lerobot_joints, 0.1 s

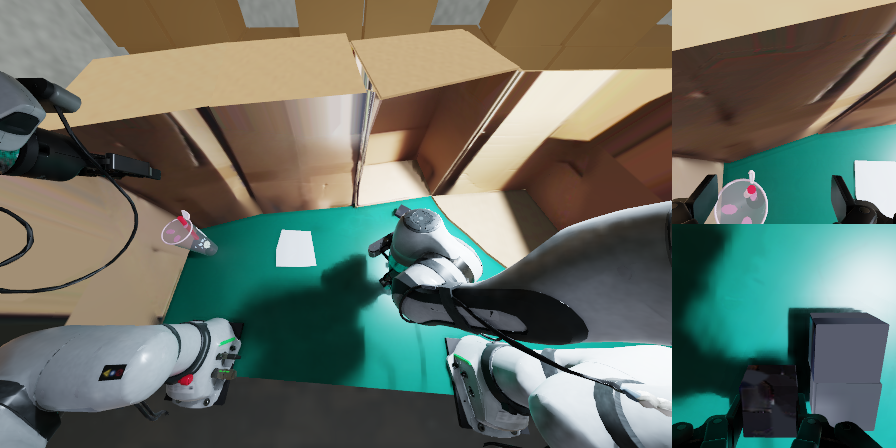R joints 20 -2 26 -162 7 150 6, 217 -177 34, -15 -9 -98, 55 -83 0, 43. L joints 3 -64 8 -160 3 123 6, 347 460 392, 48 -1 -88, 0 -100 2, 89. Camera 84 3 708, 45 5 -89, 6 -100 -2
{"right_j1.pos": 20.3, "right_j2.pos": -1.6, "right_j3.pos": 26.3, "right_j4.pos": -162.2, "right_j5.pos": 7.2, "right_j6.pos": 150.5, "right_j7.pos": 6.2, "right_grip.pos": 48, "left_j1.pos": 2.5, "left_j2.pos": -64.1, "left_j3.pos": 7.6, "left_j4.pos": -159.7, "left_j5.pos": 3.4, "left_j6.pos": 123.3, "left_j7.pos": 5.5, "left_grip.pos": 99}

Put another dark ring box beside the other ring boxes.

{"right_j1.pos": 20.5, "right_j2.pos": -1.6, "right_j3.pos": 26.5, "right_j4.pos": -161.8, "right_j5.pos": 6.5, "right_j6.pos": 149.9, "right_j7.pos": 7.7, "right_grip.pos": 55, "left_j1.pos": 2.5, "left_j2.pos": -64.1, "left_j3.pos": 7.6, "left_j4.pos": -159.7, "left_j5.pos": 3.4, "left_j6.pos": 123.3, "left_j7.pos": 5.5, "left_grip.pos": 100}
